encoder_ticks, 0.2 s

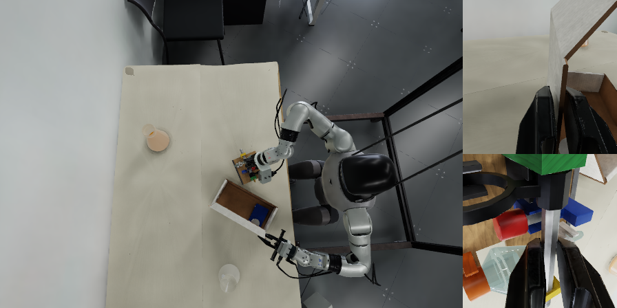R joints -107 -64 104 -25 30 56 32, 325 -123 102, 48 1 -88, 85 25 47, 10. L joints 5 55 -1 -21 -56 -2 -11, 311 160 144, 83 -56 -1, -56 -82 6, 8. Camera 417 89 1143, -2 -25 -97, -100 10 0
826,1325,3228,1763,2385,2685,2407,10,2110,2678,2033,1812,1405,2026,1918,8

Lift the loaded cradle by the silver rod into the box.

806,1399,3242,1850,2320,2566,2447,0,2110,2678,2033,1812,1405,2026,1918,7
